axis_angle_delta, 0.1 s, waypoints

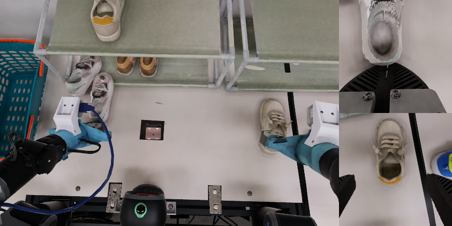R 198 -313 278, 41 -6 -91, -15 -99 0, 96. L 245 192 176, 48 -20 -86, -8 -98 19, 0. Camera 88 -18 846, 29 0 -96, 3 -100 0

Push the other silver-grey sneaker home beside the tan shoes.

right position: 0.0 0.0 0.0; rotation: -0.65 0.36 0.67 0.7; gripper: 9.6
left position: 1.5 0.2 0.0; rotation: -0.28 -0.92 0.27 5.5
